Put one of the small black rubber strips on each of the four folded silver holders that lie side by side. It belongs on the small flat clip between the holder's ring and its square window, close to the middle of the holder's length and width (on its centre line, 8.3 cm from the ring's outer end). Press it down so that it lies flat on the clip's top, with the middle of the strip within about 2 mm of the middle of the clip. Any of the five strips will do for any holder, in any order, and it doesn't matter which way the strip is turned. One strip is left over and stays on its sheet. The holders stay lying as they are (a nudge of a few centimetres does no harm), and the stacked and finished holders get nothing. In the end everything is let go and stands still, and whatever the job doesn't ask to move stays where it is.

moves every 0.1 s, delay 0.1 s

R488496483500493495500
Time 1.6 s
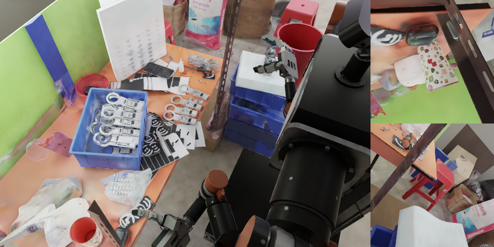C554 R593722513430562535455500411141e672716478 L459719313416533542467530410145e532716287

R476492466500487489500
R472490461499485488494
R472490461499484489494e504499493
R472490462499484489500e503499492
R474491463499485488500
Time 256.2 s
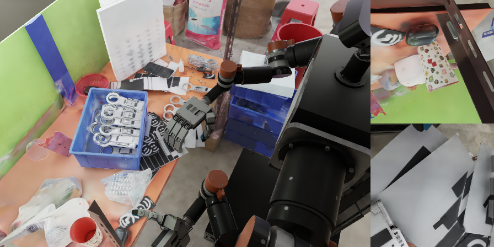C554 R509751420501600492597501524089e606706483 L459719313416533542467530410145e532716287

R498500500
R498500500
R498499500
R498499500
hold
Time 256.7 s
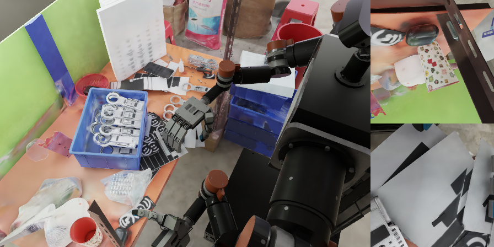C554 R508751420501600492597501524089e605705483 L459719313416533542467530410145e532716287

hold
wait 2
R500497500
R500493500
R497492503501501501500
R495492507502501501500
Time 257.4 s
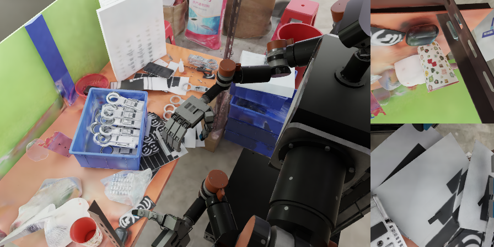C554 R507748420500600492597502523089e604705483 L459719313416533542467530410145e532716287

R493495509503502501500
R492498511503502501500
R493499510502502501500
R495499507
R495499506501501501500
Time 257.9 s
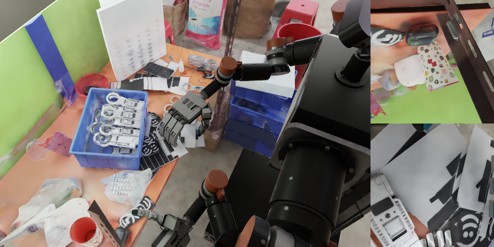C554 R504747425499600496598502520089e604704485 L459719313416533542467530410145e532716287

R494499507502501501500
R494499507
R495500507502501500500
R495500506
R496500505501501501500
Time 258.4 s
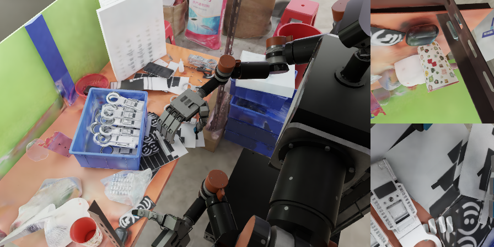C554 R501747428498600499598502519089e603703486 L459719313416533542467530410145e532716287

R496499505e500501496
R497500505501501500500
R497500503
R497501503501501501500
R497500503
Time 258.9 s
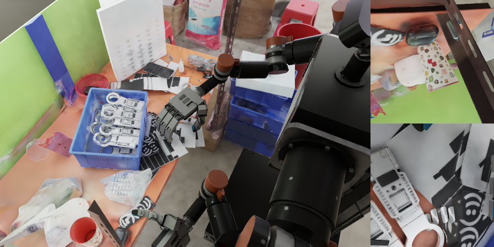C554 R499746430497600501598503517089e602702485 L459719313416533542467530410145e532716287

R498500503
R498500503
R498500502501501500500
R499500502
R499501501
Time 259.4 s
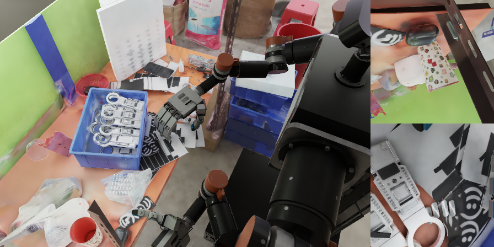C554 R498746432496600502599503516089e601702485 L459719313416533542467530410145e532716287

R499501502
hold
R499500501
R499501501
R499501501501500500500
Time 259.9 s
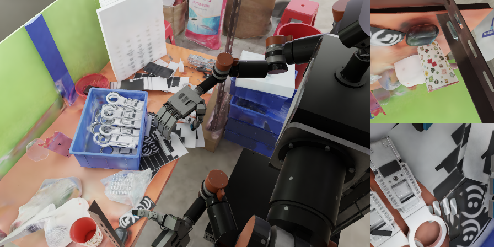C554 R498747433496600502599503516089e601701485 L459719313416533542467530410145e532716287

R499501501
R498502501
R499502502
R499501502500501500500
hold
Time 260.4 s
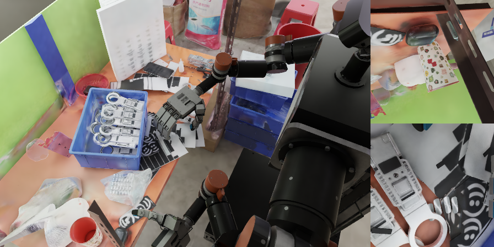C554 R497748434496600503599503515089e600701485 L459719313416533542467530410145e532716287

hold
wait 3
R500502499
R500504499
R500503499
R500502499
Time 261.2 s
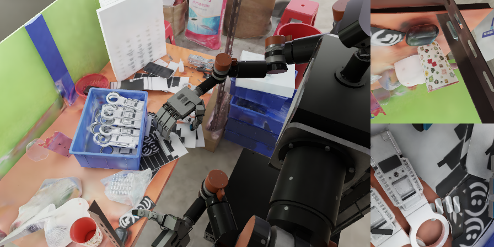C554 R497749433496600503599503515089e601701485 L459719313416533542467530410145e532716287

R500502500
R500502500
hold
R501500500
R502500500
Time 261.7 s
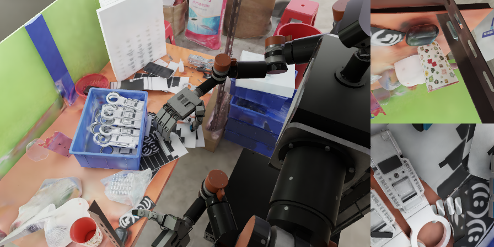C554 R497749433496600503599503515089e601701484 L459719313416533542467530410145e532716287

R502500500
R502500500
R503500500
R503501500
R502501500
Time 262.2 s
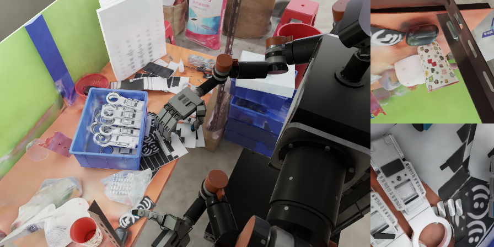C554 R498749433496600503599503515089e602702485 L459719313416533542467530410145e532716287

R502500499
R503500499
R503500500
hold
hold
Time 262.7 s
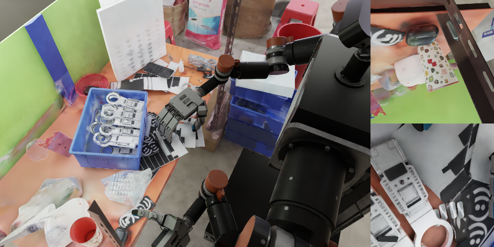C554 R499749433496600503599503515089e603703485 L459719313416533542467530410145e532716287

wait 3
R498501500
R497500500
R497499500
R497500500
R497500500
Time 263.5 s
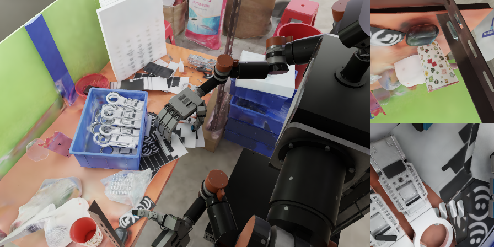C554 R498750433496600503599503515089e602702485 L459719313416533542467530410145e532716287

R497499500
R497499500
hold
R500500500
hold
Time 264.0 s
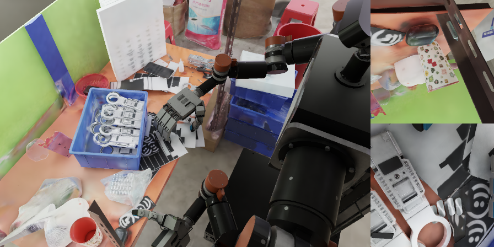C554 R497750433496600503599503515089e601701484 L459719313416533542467530410145e532716287

R502500500
R503500500
R502501500
R502501500
R502500500
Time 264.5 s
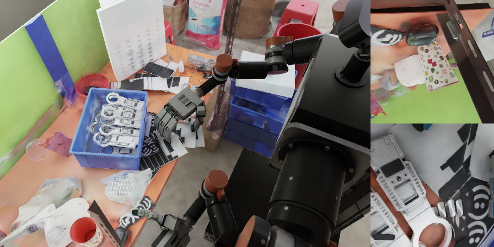C554 R498750433496600503599503515089e602702485 L459719313416533542467530410145e532716287

R502500500
R502501500
R503501500
R502500500
hold
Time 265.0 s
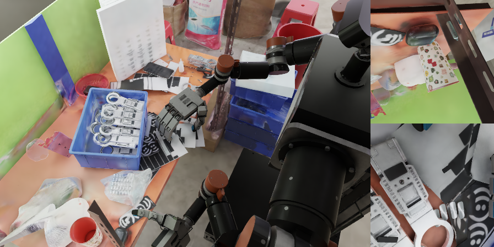C554 R499750433496600503599503515089e603703485 L459719313416533542467530410145e532716287

hold
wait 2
R499500500502500502500
R497500500503500503500
R498500500
R497499500
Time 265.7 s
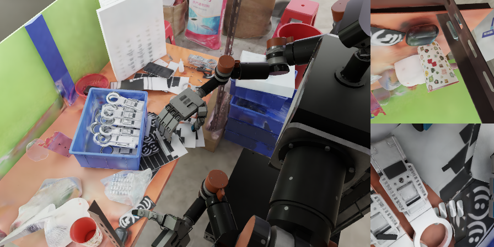C554 R499750433494600505599505515089e603703485 L459719313416533542467530410145e532716287

R496500500
R496500500
R497499500
R499500500
R500501500
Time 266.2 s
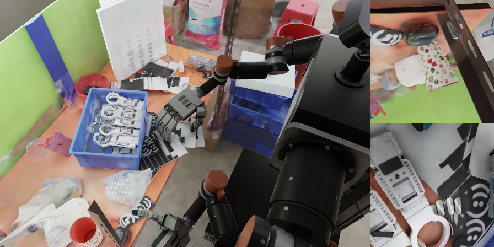C554 R498750433494600505599505515089e602702484 L459719313416533542467530410145e532716287

R501501500
hold
R502500500
R502500500
hold
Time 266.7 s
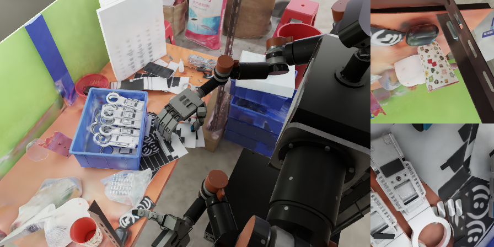C554 R498750433494600505599505515089e603703485 L459719313416533542467530410145e532716287

R501500500
R502500500
R502500500
R502500500
hold
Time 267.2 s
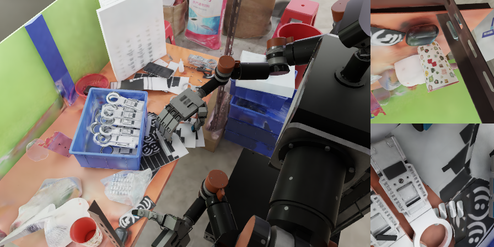C554 R499750433494600505599505515089e604704485 L459719313416533542467530410145e532716287

hold
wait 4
R500499500
R501499500
R502500500
R502500500
